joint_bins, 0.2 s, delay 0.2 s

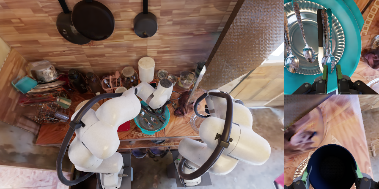R joints -33 -12 2 -161 49 163 -66, 365 -510 139, 39 0 -92, -14 -99 -6, 73. L joints -6 3 -41 -129 3 131 -83, 357 -110 193, 0 0 -100, 58 -81 0, 20. Camera -91 28 1210, 49 0 -87, -5 -100 -2

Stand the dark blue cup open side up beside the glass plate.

123 146 121 144 150 104 62 95 128 128 128 128 128 128 128 55
